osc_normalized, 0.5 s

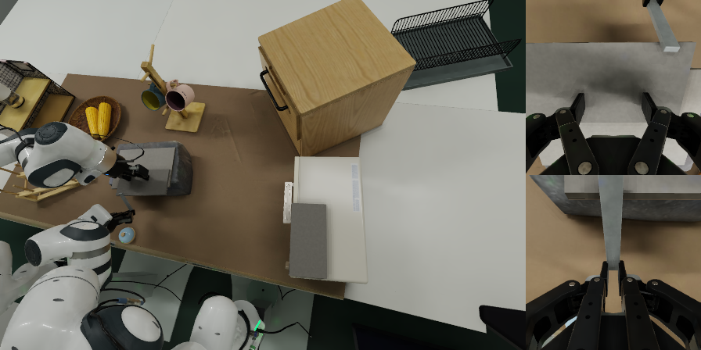R 301 76 74, 46 5 -89, 17 -99 3, 14. L 428 48 137, 0 0 -100, -18 98 -1, 70. Camera 255 -583 921, 30 20 -93, 20 -97 -15

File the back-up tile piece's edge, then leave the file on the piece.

[0.055, -0.359, 0.013, -0.029, 0.138, 0.002, 1.00, 0.001, 0.000, 0.000, 0.000, 0.000, 0.000, -0.60]
